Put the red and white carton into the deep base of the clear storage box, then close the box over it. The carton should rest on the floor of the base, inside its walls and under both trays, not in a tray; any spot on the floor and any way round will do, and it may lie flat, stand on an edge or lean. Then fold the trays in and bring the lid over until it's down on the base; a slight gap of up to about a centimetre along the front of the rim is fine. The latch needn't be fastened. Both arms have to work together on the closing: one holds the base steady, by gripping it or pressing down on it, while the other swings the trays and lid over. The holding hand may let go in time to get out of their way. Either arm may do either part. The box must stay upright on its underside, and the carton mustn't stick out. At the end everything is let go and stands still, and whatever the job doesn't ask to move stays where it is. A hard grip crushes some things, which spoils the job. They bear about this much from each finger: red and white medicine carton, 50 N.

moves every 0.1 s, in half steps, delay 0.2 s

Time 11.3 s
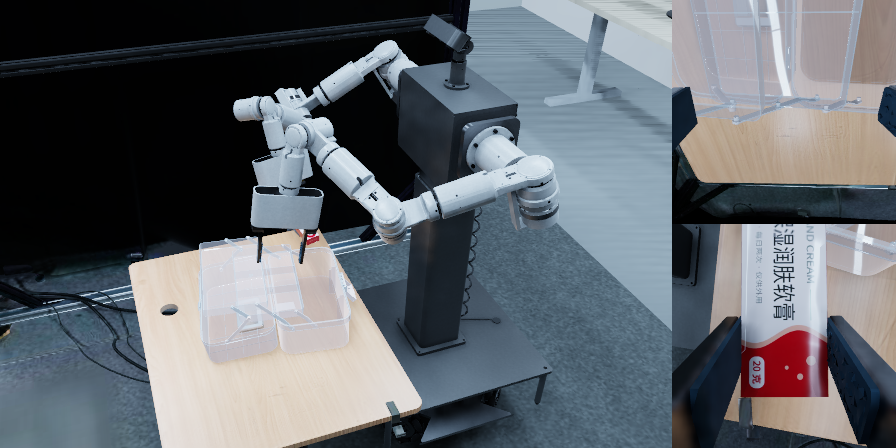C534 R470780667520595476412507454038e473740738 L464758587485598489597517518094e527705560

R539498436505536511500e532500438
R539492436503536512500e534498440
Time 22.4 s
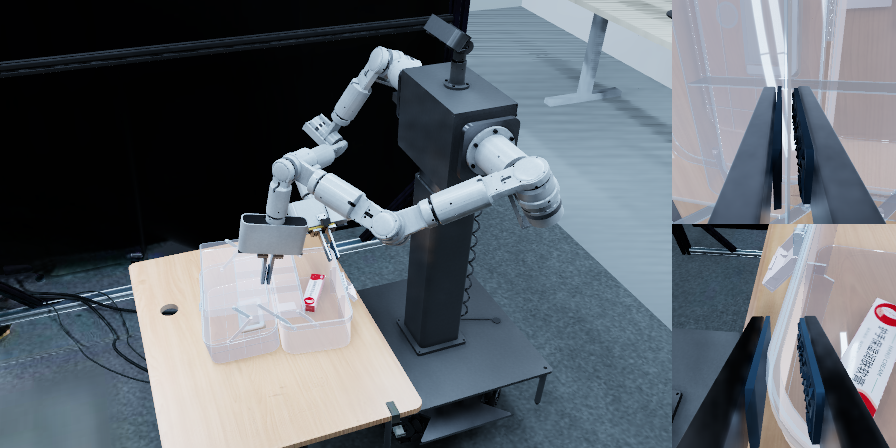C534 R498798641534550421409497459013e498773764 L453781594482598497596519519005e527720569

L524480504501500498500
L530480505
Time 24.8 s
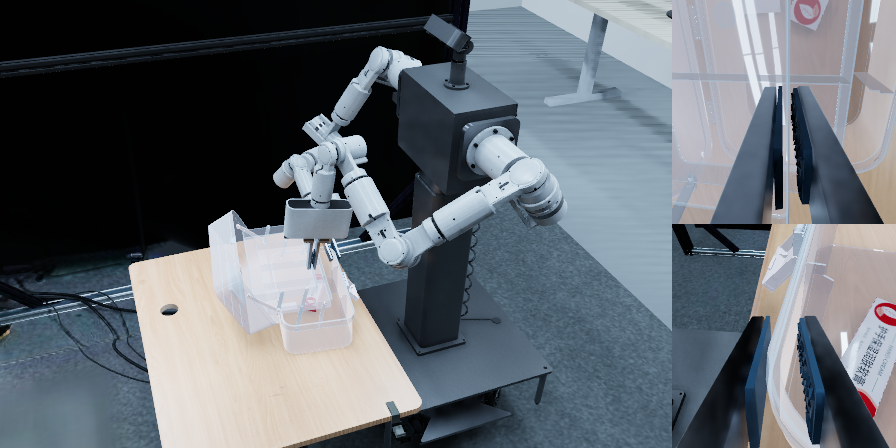C534 R498798641535550421409498458013e498773764 L484773600487599498597513520004e532733562

L526512504
L524514504
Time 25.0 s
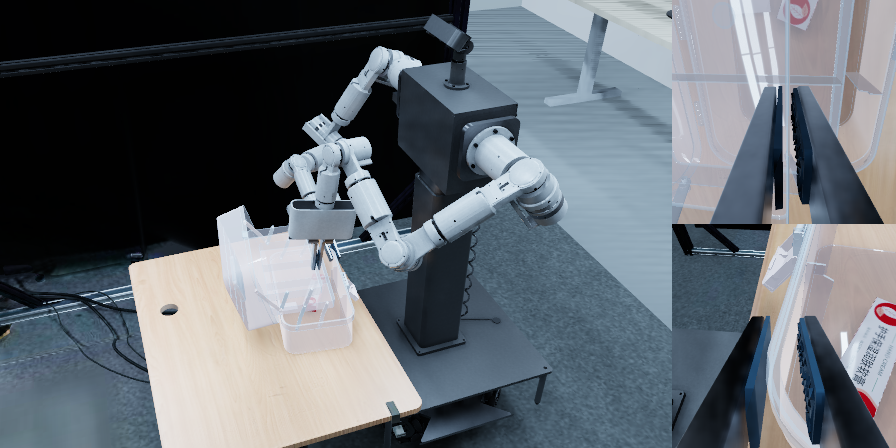C534 R498798641535550421409498458013e498773764 L486774601487599498597513519004e533734561

L524516504
L517512502
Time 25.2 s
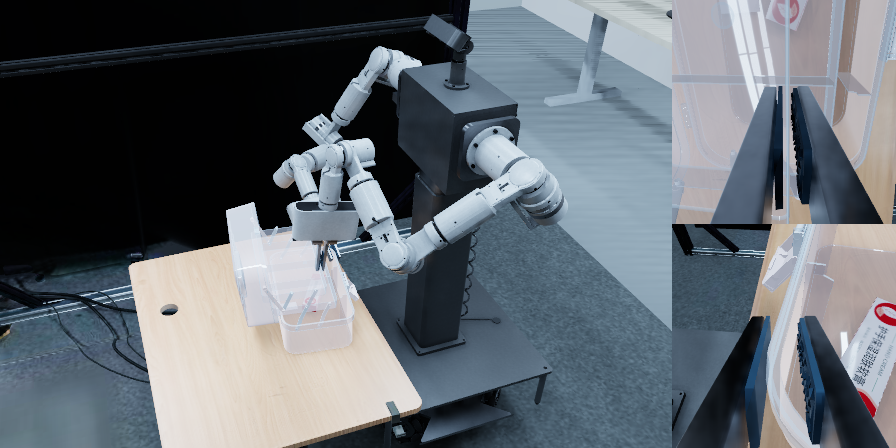C534 R498798641535550421409498458013e498773764 L489776601488599498597512519004e533735561

L513510501501500498500
L513510501
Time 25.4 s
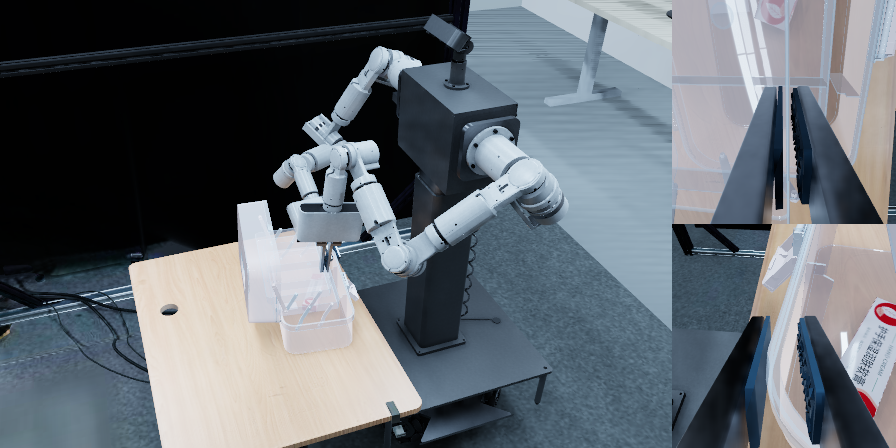C534 R498798641535550421409498458013e498773764 L491777602488599498597512519004e534737561

L508508500500500498514
L502504501500500500514
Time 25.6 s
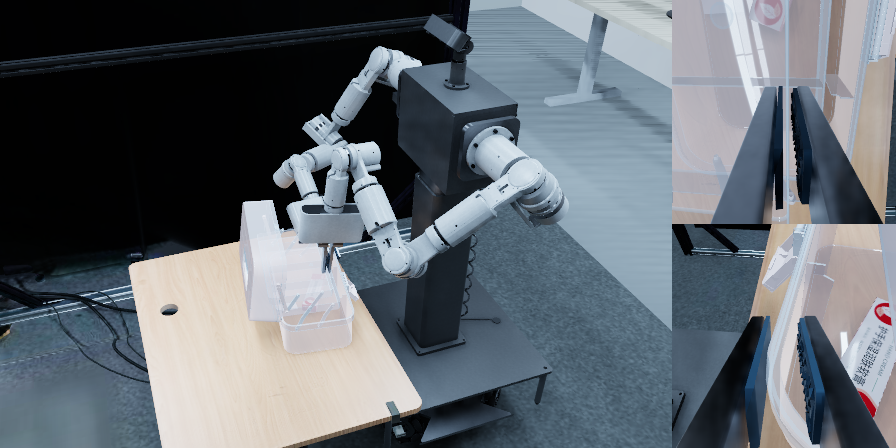C534 R498798641535550421409498458013e498773764 L493778602489599499598511519004e535738560

L500500500500500500507
Le498492492
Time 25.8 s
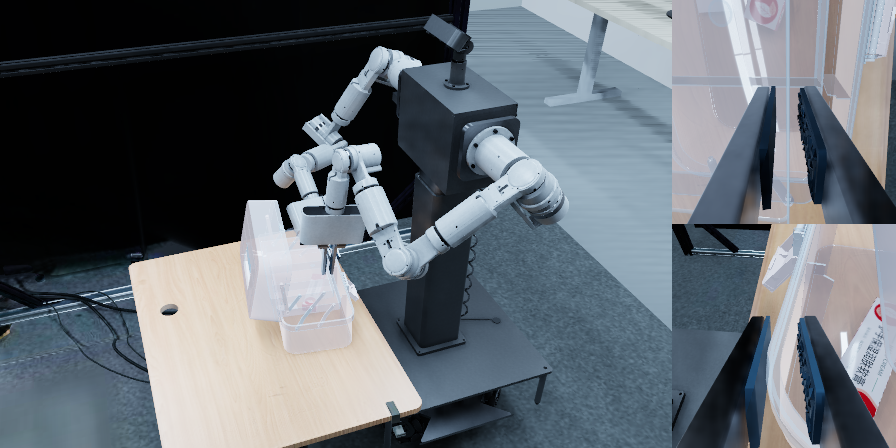C534 R498798641535550421409498458013e498773764 L493779602490599499598510519014e535738560

hold
hold
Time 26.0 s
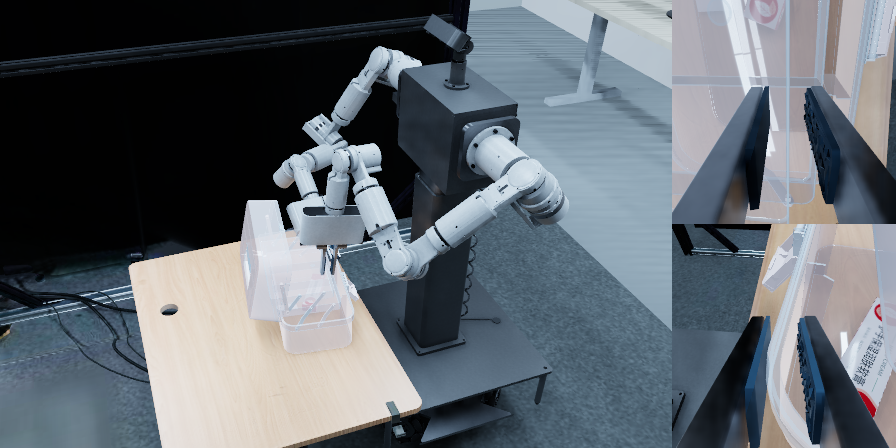C534 R498798641535550421409498458013e498773764 L493779602490599499598510519017e535738560

L502476500
L503452497
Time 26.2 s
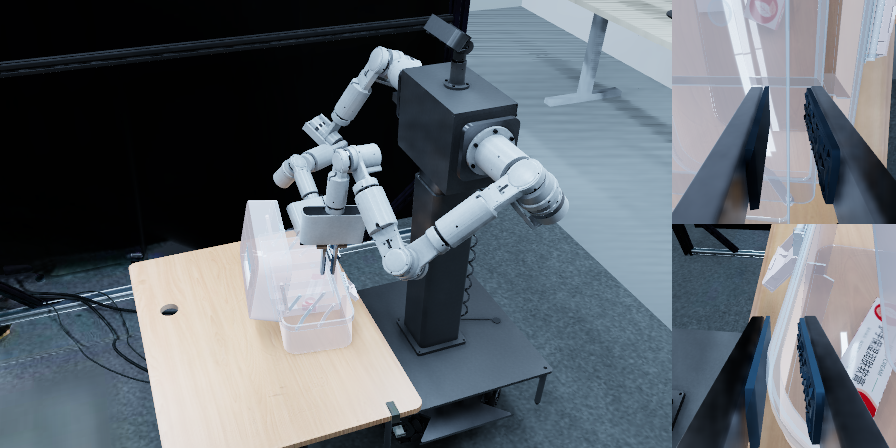C534 R498798641535550421409498458013e498773764 L493779602490599498598511519017e535738560

L500442469509502502520
L500438444517504502520
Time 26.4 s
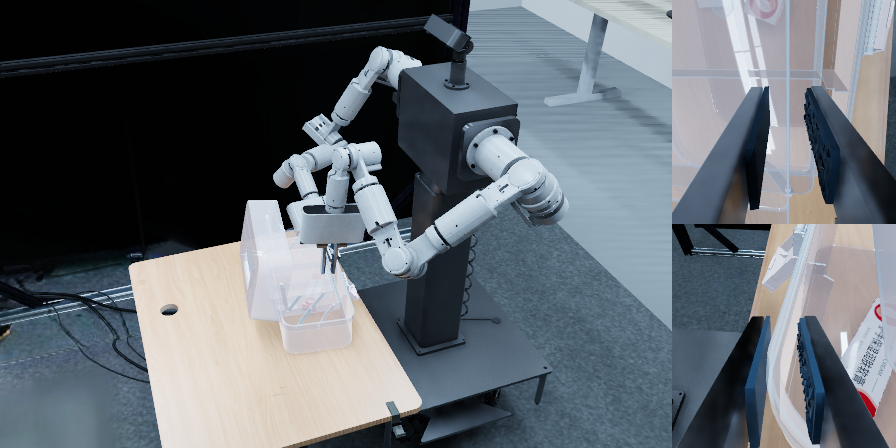C534 R498798641535550421409498458013e498773764 L494776601490599498598510519017e534736559

L499440430519502501529e520460408
L496442429519504503519e525458405
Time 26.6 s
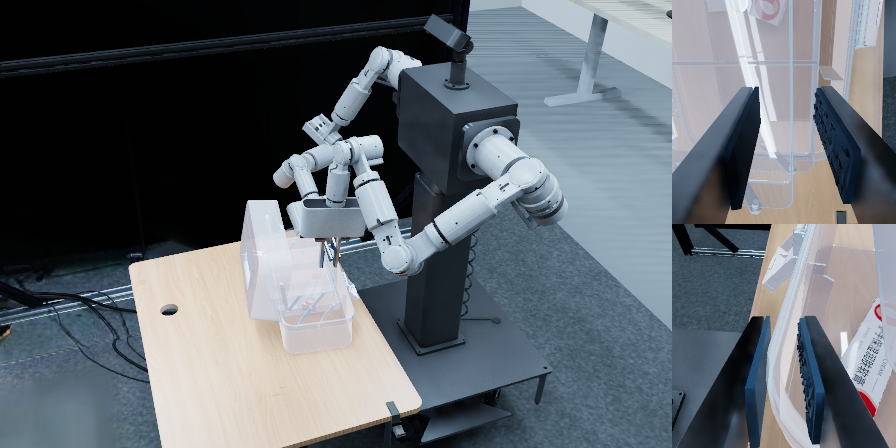C534 R498798641535550421409498458013e498773764 L494770597489599503598510518032e534733556

L496440427520504507528
L496440429521502509519
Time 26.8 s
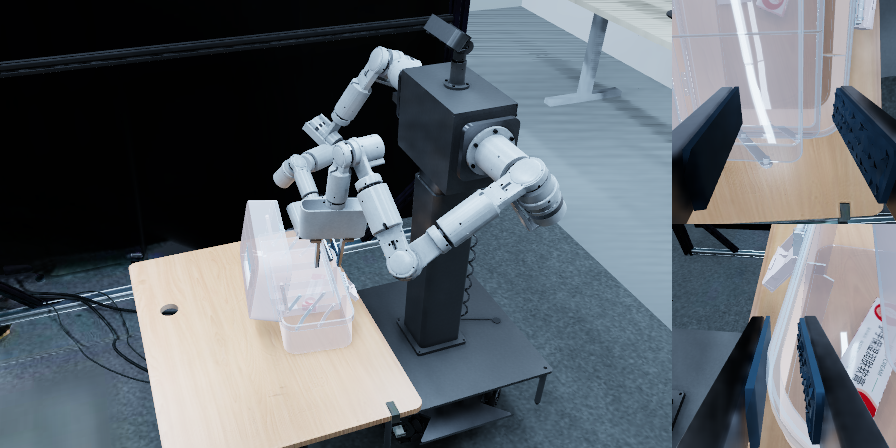C534 R498798641535550421409498458013e498773764 L493763590489599510598509518051e536730547

L497440431519502512528
L497440431520500513519
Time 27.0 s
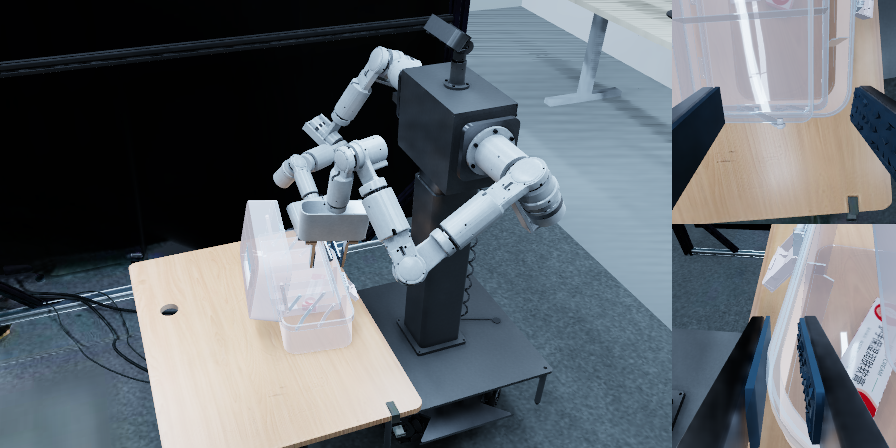C534 R498798641535550421409498458013e498773764 L493757582486597518598511517070e540727539

L498466459512500507510e528484456
L501490489e512490481
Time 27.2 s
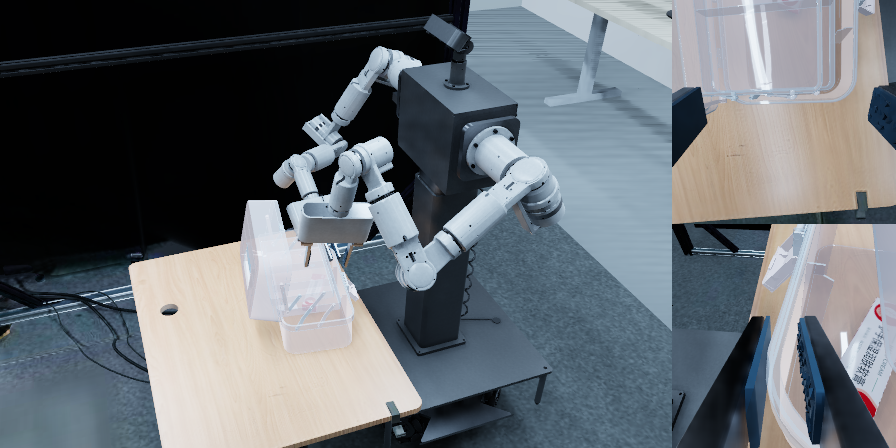C534 R498798641535550421409498458013e498773764 L492751575482595525598514517088e543726532

hold
hold
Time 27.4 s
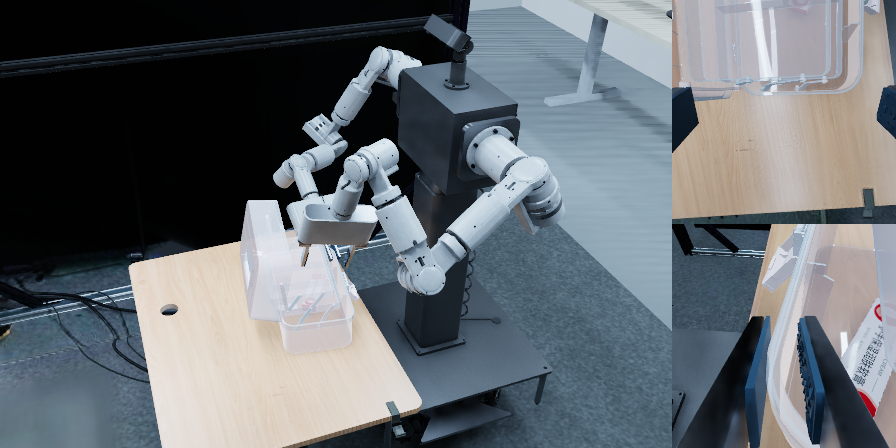C534 R498798641535550421409498458013e498773764 L492748571480594528597516517093e546724528

hold
L496498501e501498498
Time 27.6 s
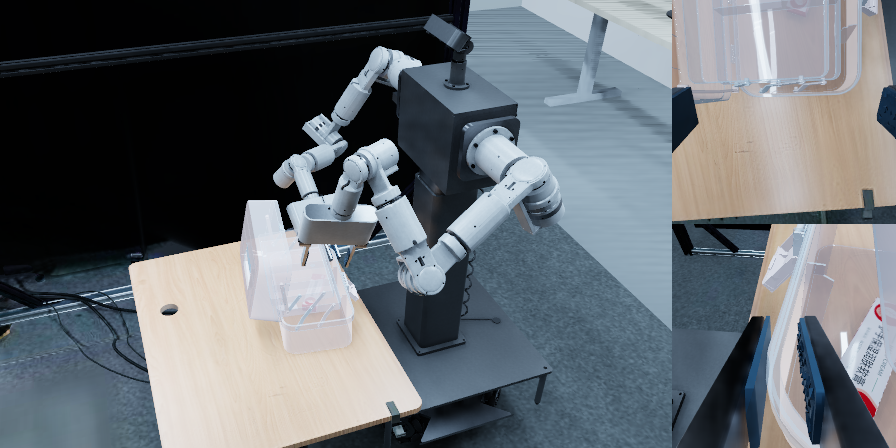C534 R498798641535550421409498458013e498773764 L492748571480594529597516517093e546724528

L485498500506502500500e501498498
L473496499515504500500e503500497
L464494495523506500500e503498497
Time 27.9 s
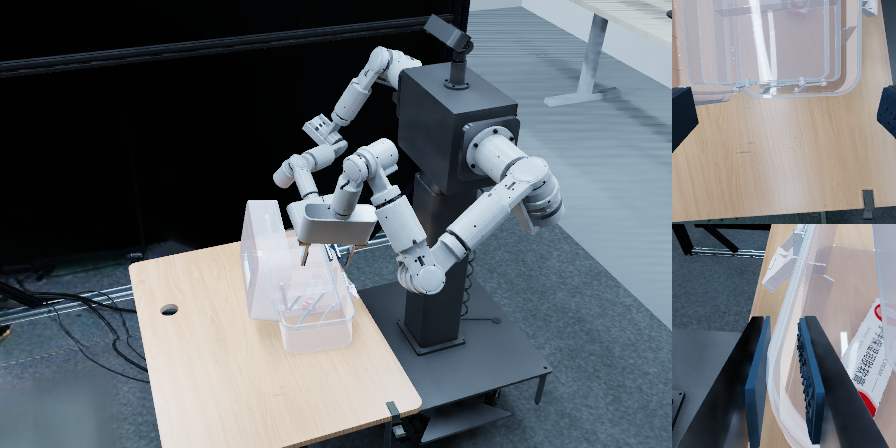C534 R498798641535550421409498458013e498773764 L492748572480593530597516517093e546724528

L454494491527508501500e503498497
L446494489530506505500e501496498
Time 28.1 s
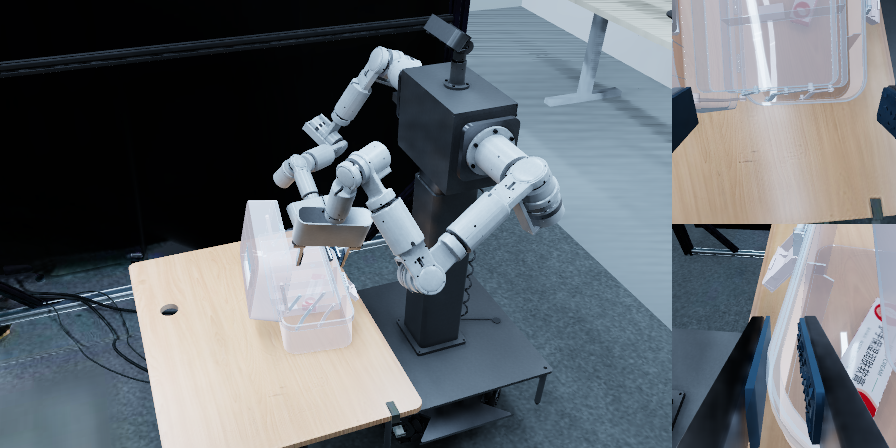C534 R498798641535550421409498458013e498773764 L488748571481591536598515515093e546724528

L443492486533504508500e503496497
L444492481534504512500e503496497
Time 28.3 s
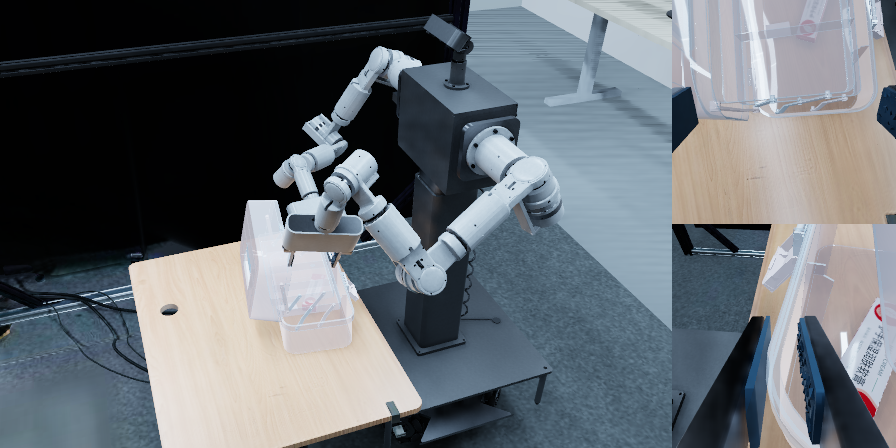C534 R498798641535550421409498458013e498773764 L483747570481587546598514514093e546724528

L445492479532500512500e503496497
L451496477528498513500e501496498
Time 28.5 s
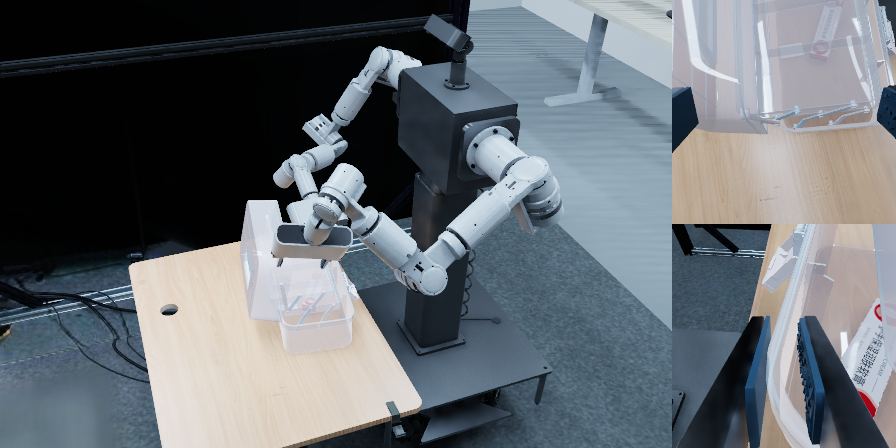C534 R498798641535550421409498458013e498773764 L477747569479580557598516513093e547723527

L458498480524498512500e501498498
L469500483517498510500e501496498
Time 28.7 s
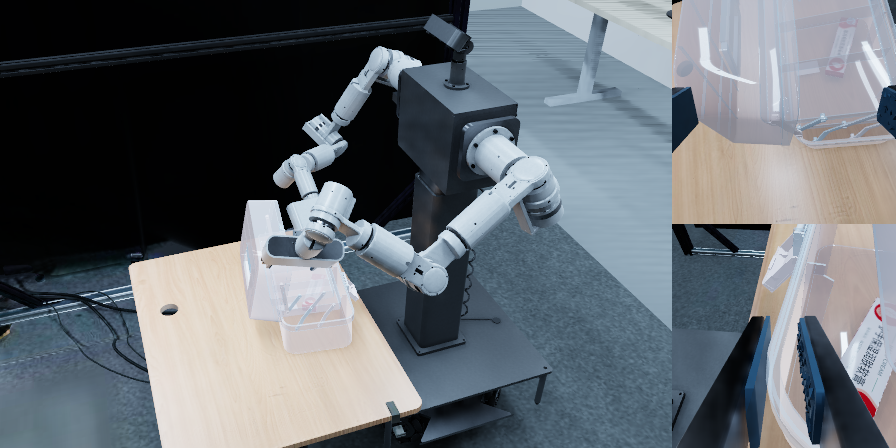C534 R498798641535550421409498458013e498773764 L472746567477573564597518514093e547723527

L483498490510498506500e501498498
L493498498e500500500
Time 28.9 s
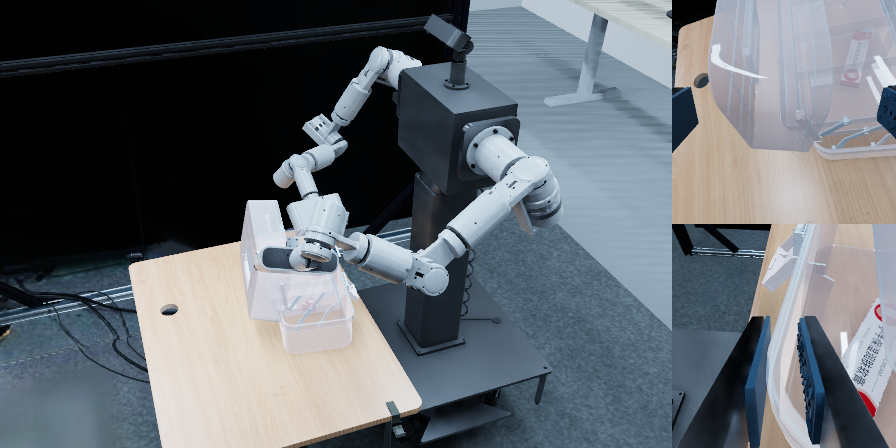C534 R498798641535550421409498458013e498773764 L467746564472565571596522517093e547723527

L498498499
hold
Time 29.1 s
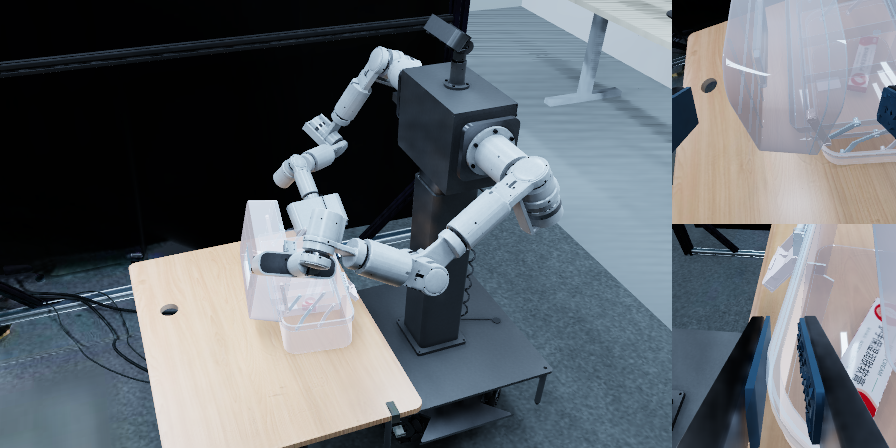C534 R498798641535550421409498458013e498773764 L466746564471563572596523518093e547723527

hold
hold
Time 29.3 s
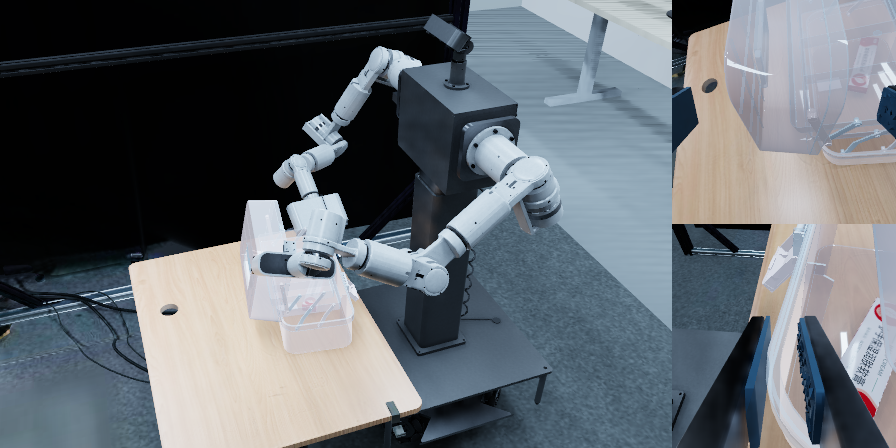C534 R498798641535550421409498458013e498773764 L466746563471562573596523518093e547723527

L494502510497498497500
L491506521497496495500
L491508523497496495500
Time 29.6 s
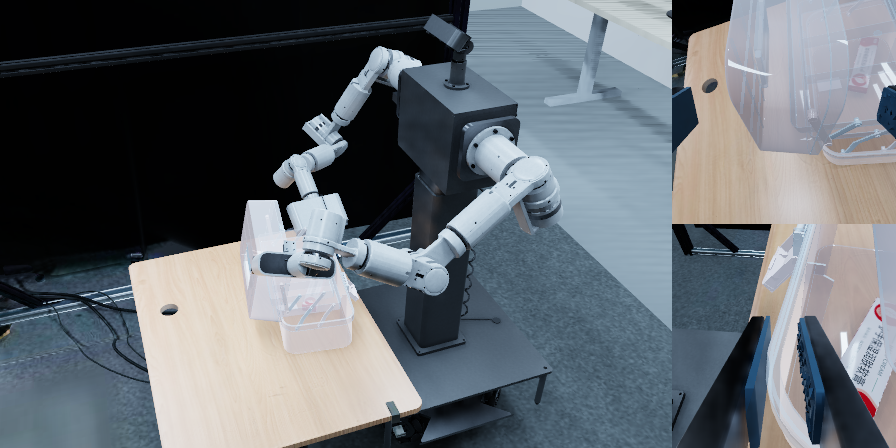C534 R498798641535550421409498458013e498773764 L465746563471563572596523519093e547723527

L491512521
L491516521
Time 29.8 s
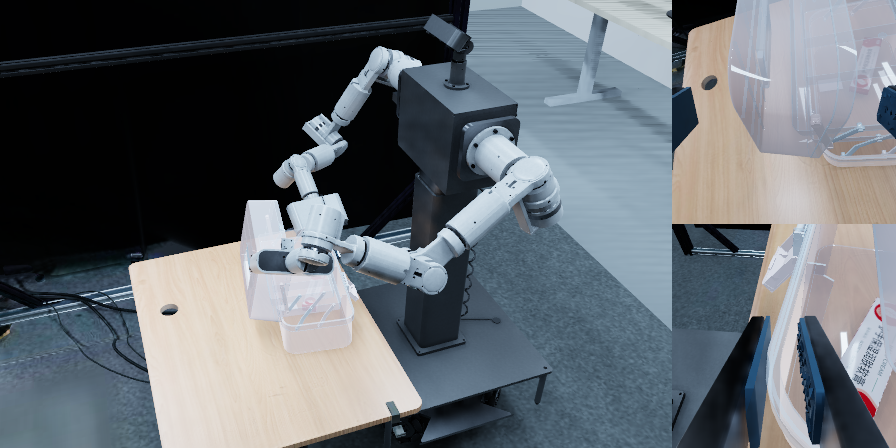C534 R498798641535550421409498458013e498773764 L464747565471564571596521520093e546723528

L492520518
L492520518
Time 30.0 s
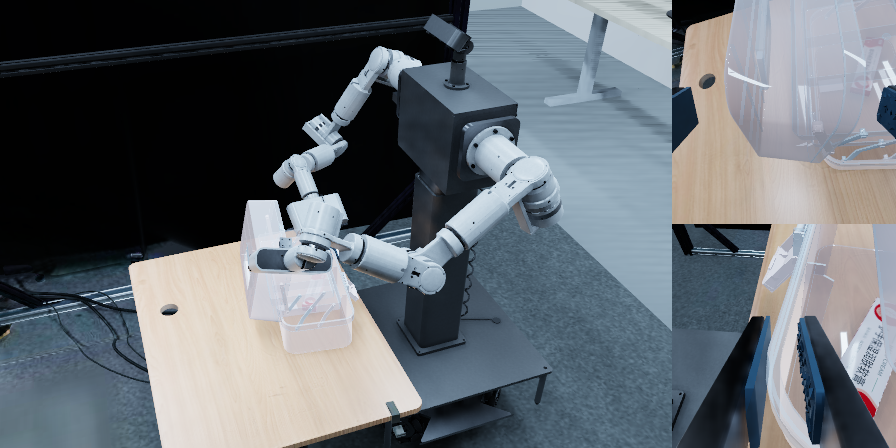C534 R498798641535550421409498458013e498773764 L463748568471565570596521521093e546724529

L493518520
L506512515502502508500
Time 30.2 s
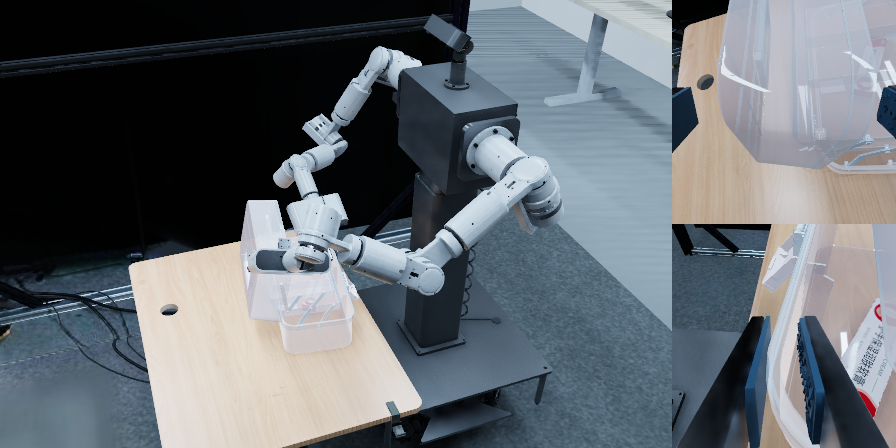C534 R498798641535550421409498458013e498773764 L463750569471565570596521521093e545725530

L521506509504502517500
L526506506505502519500
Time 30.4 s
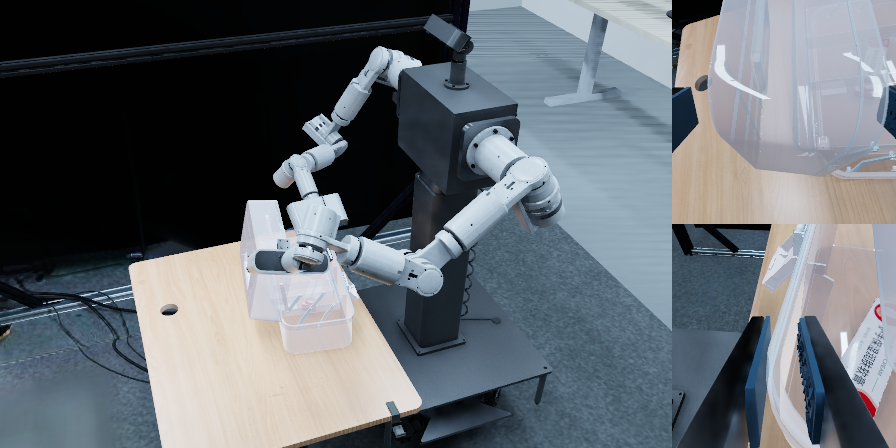C534 R498798641535550421409498458013e498773764 L462752571471565570596521521093e545727531

L516506504502502510500
L515504502502502510500
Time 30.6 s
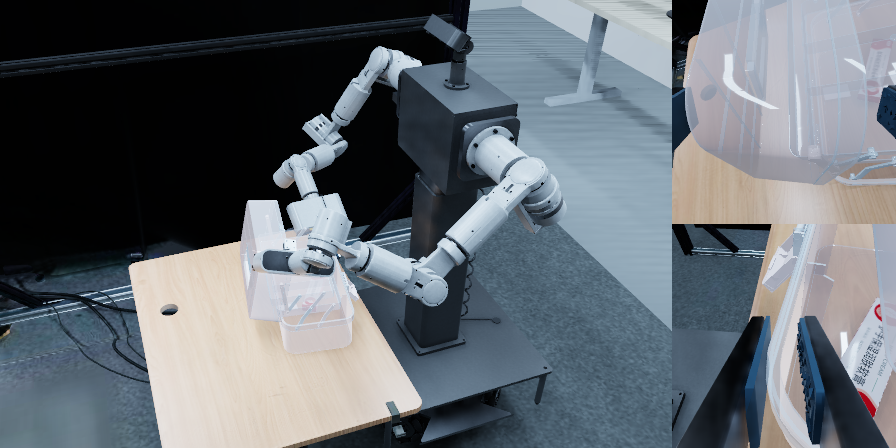C534 R498798641535550421409498458013e498773764 L465752573467561572594528520093e549734531

L524502504503502518500
L528508505505502519500
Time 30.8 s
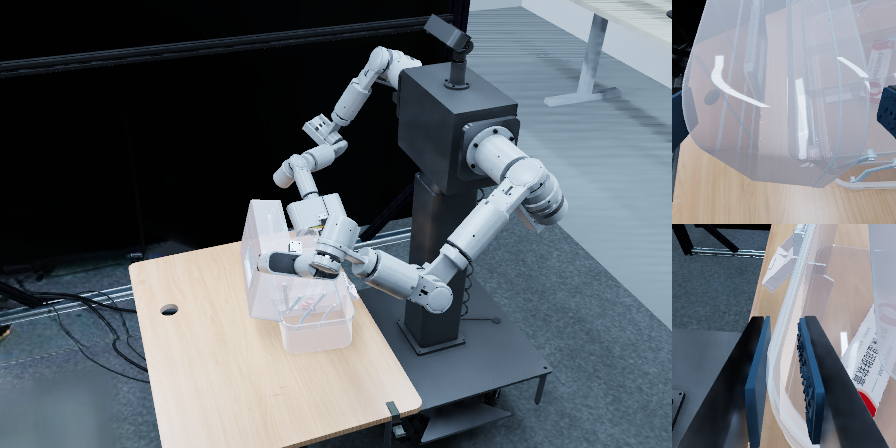C534 R498798641535550421409498458013e498773764 L466753573465559573593532519093e552739530

L517506502502502510500
R502498500500500500514 L517506502502502510500
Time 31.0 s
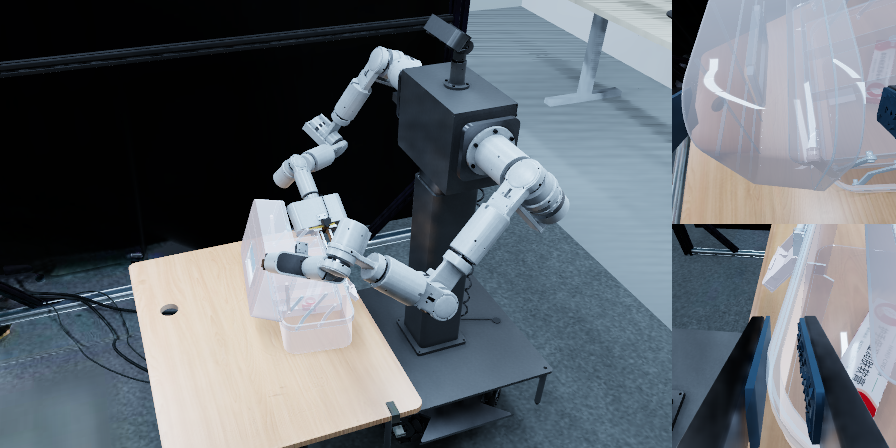C534 R498798641535550421409498458013e498773764 L469753574461555574591538519093e555743530

R504498501500500500511 L522506505504504517500
R502498501500500500505 L526510504505504519500
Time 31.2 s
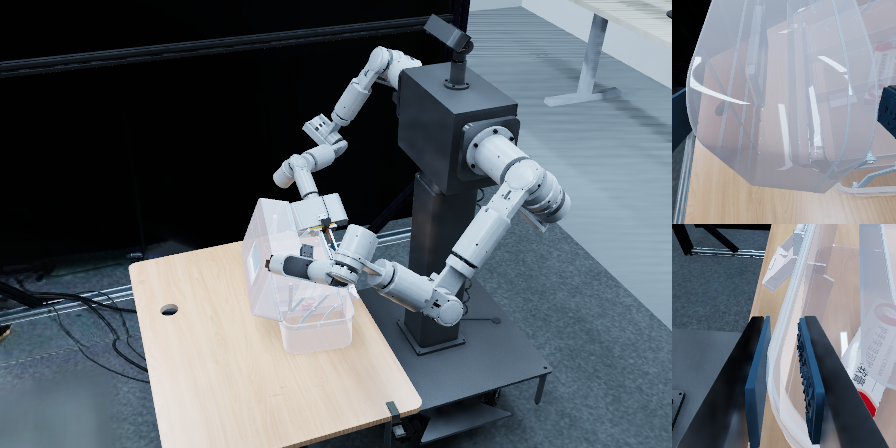C534 R498798641535550421409497458016e498773764 L471753574460553575589541519093e558747530

L515506502502502510500
R500490502 L517506502502502510500
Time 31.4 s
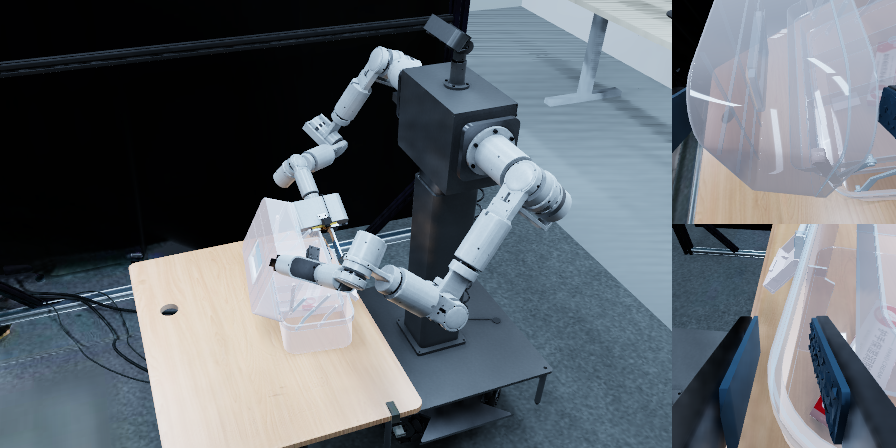C534 R498798641535550421409497458024e498773764 L473754575457549576586547518093e561751531

R501480506 L523506502504504516500
R502478508 L527512501504504516500
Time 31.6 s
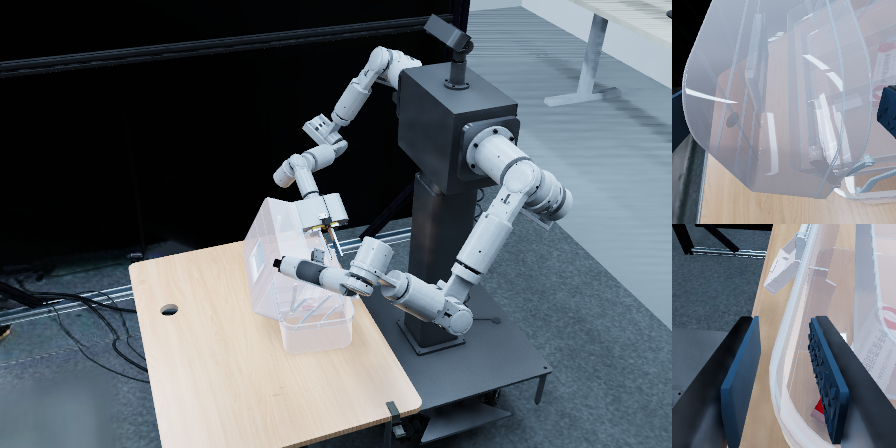C534 R499797641535550421409497458024e498773764 L475755575456546577584551518093e564754531

R501488504 L515506500502502508500
R501486506 L515508500502502508500
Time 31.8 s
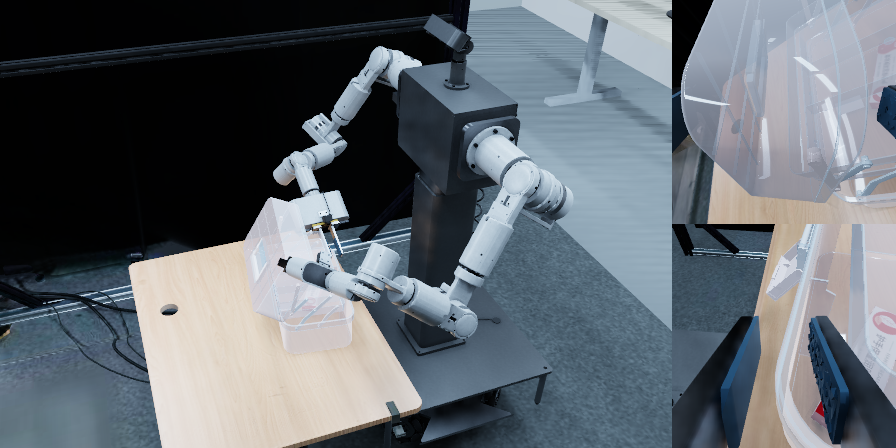C534 R499795641535550421409496458024e497772765 L477755575454543578581556517093e567757532

R504480509 L521510501503504514500
R507476511 L525514500506506515500
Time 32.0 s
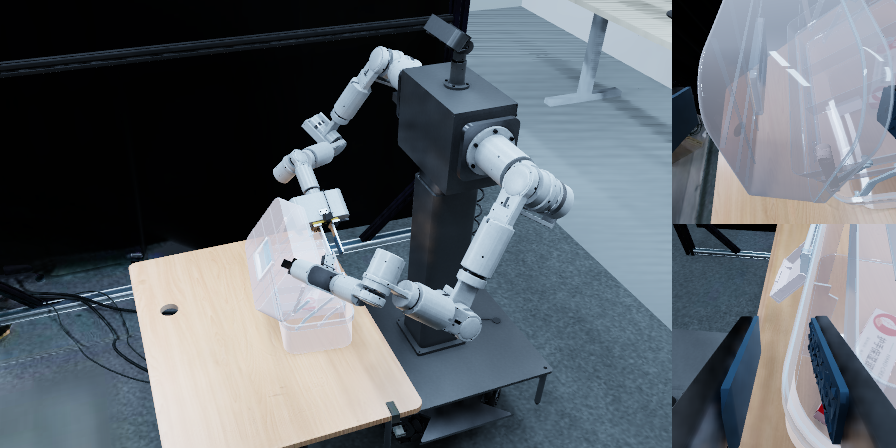C534 R499794642535550421410496458024e497772765 L479756575454541579580558517093e570760532

R504486507 L515508500504504507500
R507492511499498496500 L515508500502504508500
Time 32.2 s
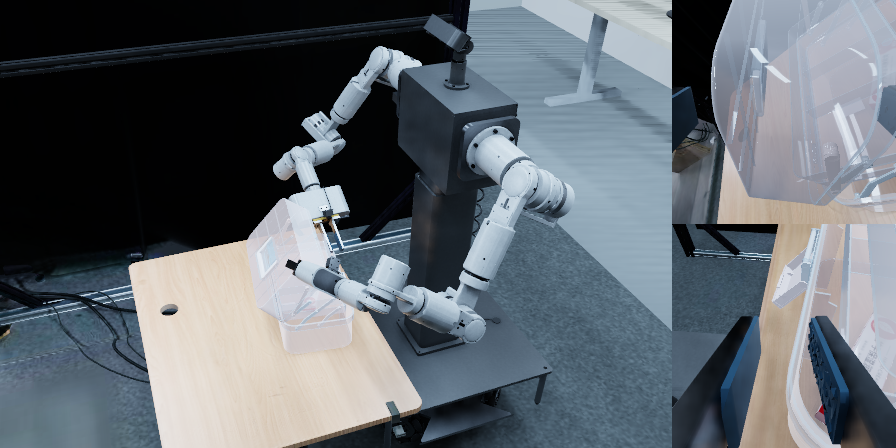C534 R500791643535550421409496458024e496772766 L481757575453537580576562516093e572762533

R514492515500494494500 L521512501503504514500
R517492518500492494500 L525516500505504513500
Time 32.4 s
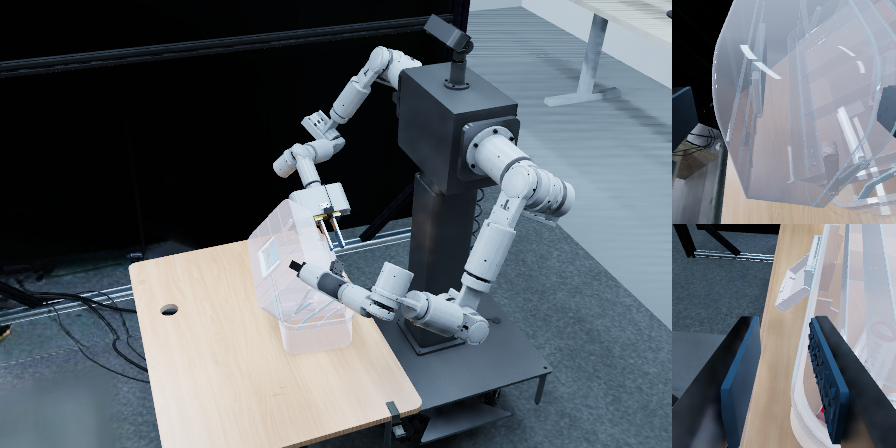C534 R500790643535550421410496458024e496771767 L483758575453534581574565516093e574764534

R509496512 L514508498502504508500
R505496513499496496500 L512508499502504508500
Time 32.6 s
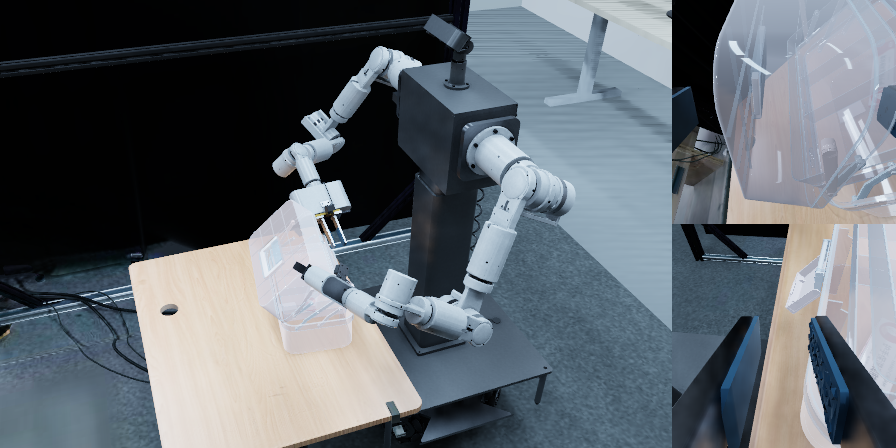C534 R502789645539549422411498455024e496771768 L485760575453531582571568515093e577766535

R509492520499494496500 L518514499503506514500
R512492524500494494500 L523520500503506514500
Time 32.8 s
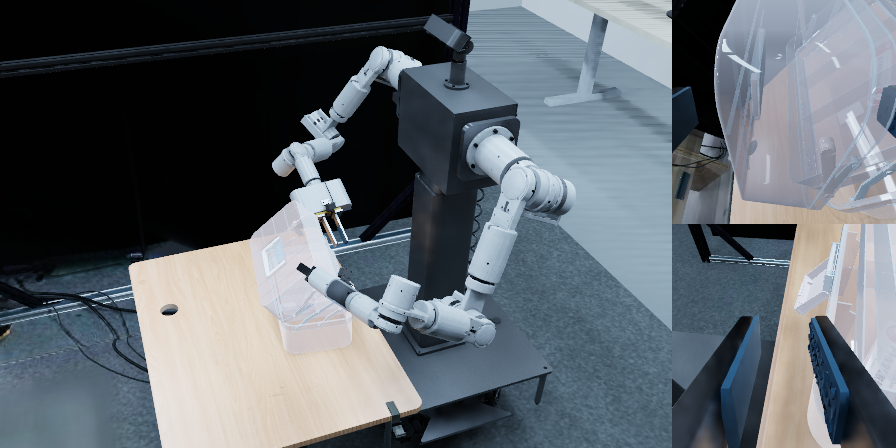C534 R503788646540548422412499453024e495771768 L487760575453529583569571515093e579767535

R507496513 L512510499502504508500
R500496508 L512510499502504508500
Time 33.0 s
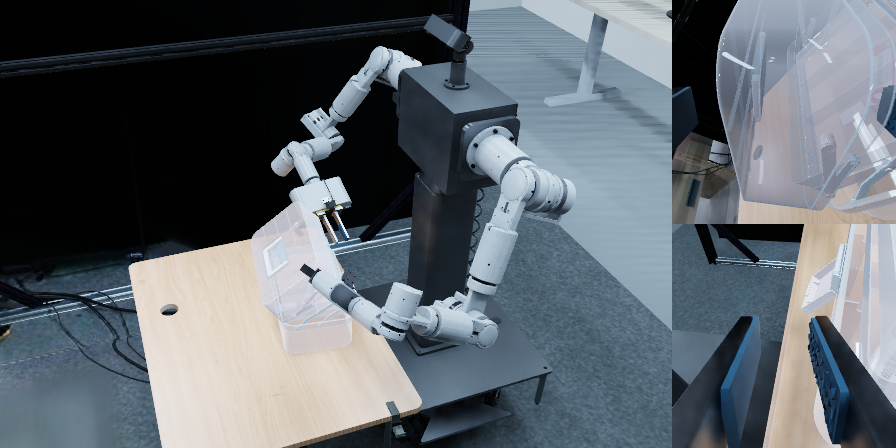C534 R504787649543547423413500451024e495771769 L489762574453525585565574514093e580768536

R498494509500498498500 L516516498503506514500
R498492509 L518520499503506514500
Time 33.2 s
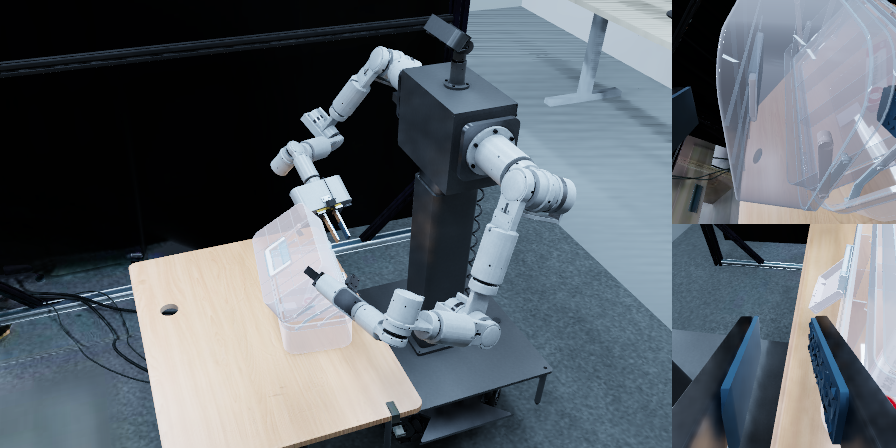C534 R504787650544547424413501451024e495770770 L490763574454524585563576513093e582769537

R501492510e488490511 L517520502503506514500
R499492511501498498500e486488512 L517522502503508514500
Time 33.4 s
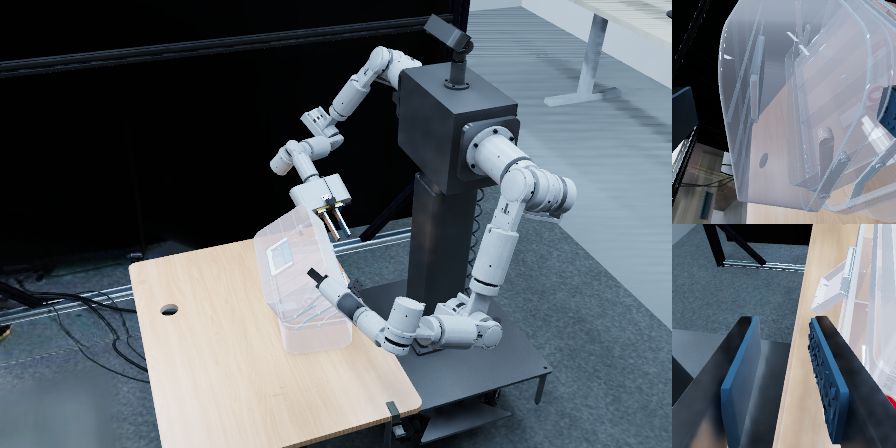C534 R504786651545546424414502450024e494770771 L492765574454520587559580512093e583770538

R499494511 L515520502503508514500
R498492509500498498500 L516520504502508514500
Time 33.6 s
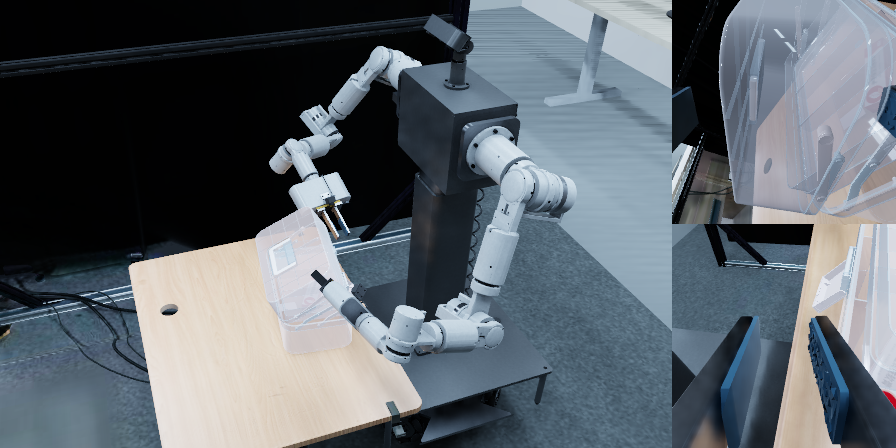C534 R504785652546546424414502449024e493769772 L494768574456517588555583512093e584771538

R499492511 L516522504502508514500
R499492511500498498500 L513522503502508514500
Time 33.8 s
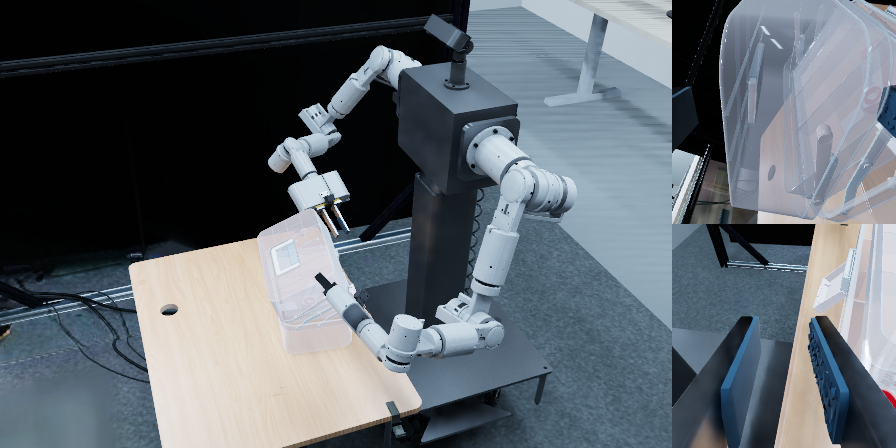C534 R504785653547546424414502448024e493768772 L495770574458514589551586511093e584772539

R498492509 L511522503502508514500
R498492509501498498500 L511522501502508514500
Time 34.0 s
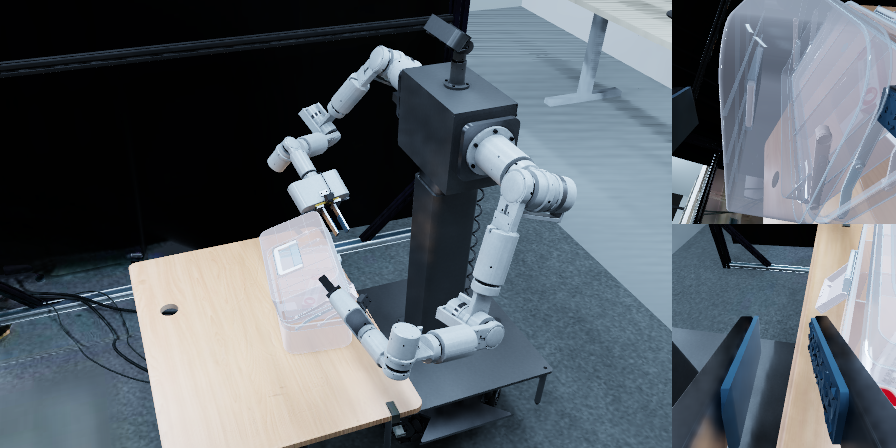C534 R504784654548545425415503448024e492768773 L497772575460511591546588509093e584772539

R499494511 L511522501502508514500
R501492510500498498500 L509522502502508514500
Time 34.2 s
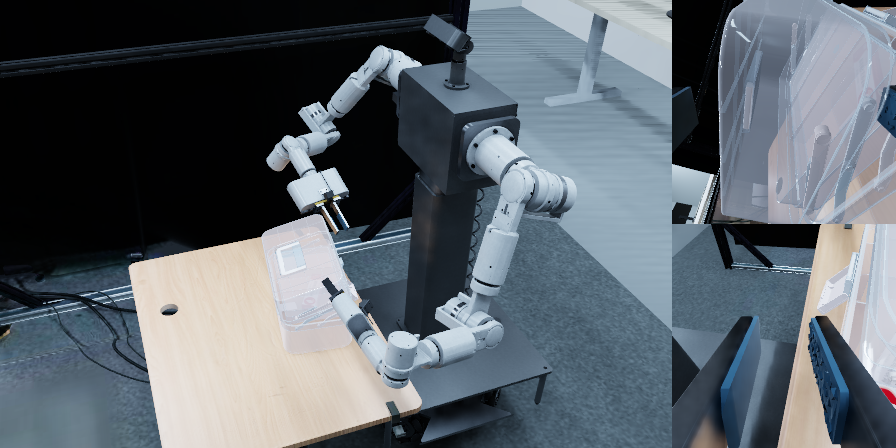C534 R503783655548545425415503447024e492768774 L498775575462509592541591508093e584772539

R499492511 L509522502502508514500
R498492509 L509522502501508512500
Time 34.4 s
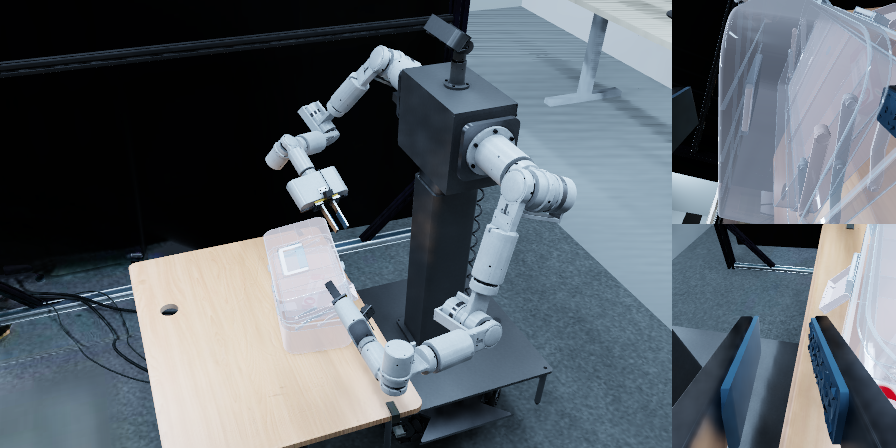C534 R503782656549545425416503446024e491767774 L499778575464506593536593508093e583771539

R498492509501498498512 L508512490500504506500e482492501
R499492511501498498512 L509502477e487492497
